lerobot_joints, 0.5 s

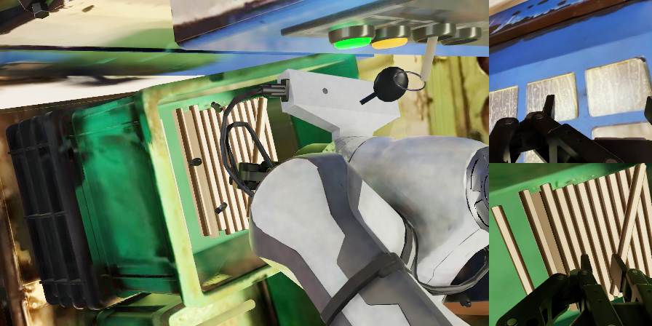R joints -46 16 18 -125 -14 151 147, 535 -498 148, 16 -11 -98, 23 -96 15, 26. L joints 1 -63 9 -161 5 127 4, 352 264 409, 49 -2 -87, 0 100 -3, 88. Camera 292 91 817, 28 -63 -73, 16 -71 68
{"right_j1.pos": -46.2, "right_j2.pos": 15.6, "right_j3.pos": 18.1, "right_j4.pos": -125.4, "right_j5.pos": -13.9, "right_j6.pos": 151.2, "right_j7.pos": 147.3, "right_grip.pos": 29, "left_j1.pos": 0.9, "left_j2.pos": -63.4, "left_j3.pos": 9.2, "left_j4.pos": -160.5, "left_j5.pos": 4.8, "left_j6.pos": 127.0, "left_j7.pos": 3.6, "left_grip.pos": 99}

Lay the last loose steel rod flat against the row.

{"right_j1.pos": -39.5, "right_j2.pos": 18.7, "right_j3.pos": 11.1, "right_j4.pos": -121.0, "right_j5.pos": -18.0, "right_j6.pos": 150.6, "right_j7.pos": 155.2, "right_grip.pos": 30, "left_j1.pos": 0.9, "left_j2.pos": -63.4, "left_j3.pos": 9.2, "left_j4.pos": -160.5, "left_j5.pos": 4.8, "left_j6.pos": 127.0, "left_j7.pos": 3.6, "left_grip.pos": 100}
